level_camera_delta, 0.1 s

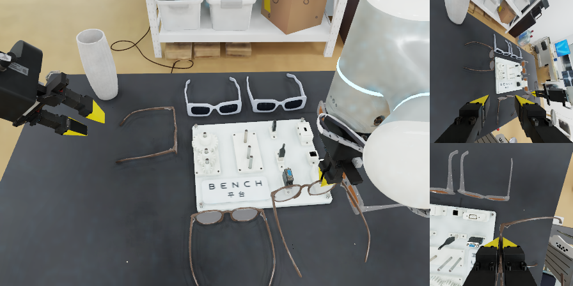R 211 560 387, -2 100 -2, 20 -2 -98, 3. L -208 423 408, 62 75 23, 77 -64 -1, 44. Camera 685, 0 76 65, 100 0 0

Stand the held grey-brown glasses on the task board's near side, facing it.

R530539488496516496497 L488499498501497502501
